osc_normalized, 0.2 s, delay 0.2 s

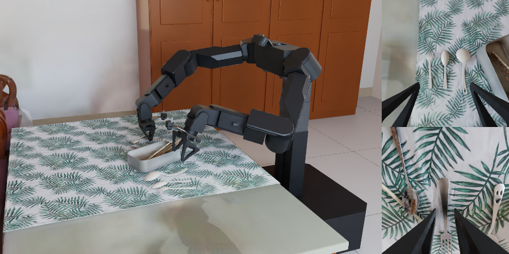R 553 -216 17, -17 0 -99, 3 100 0, 35. L 563 257 127, 49 0 -87, 1 -100 1, 98. Camera 1042 1681 782, -33 -88 -34, -94 35 0

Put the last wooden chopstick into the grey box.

[-0.021, -0.064, 0.110, 0.021, -0.049, -0.104, 0.49, 0.000, 0.000, 0.000, 0.000, 0.000, 0.000, -1.00]
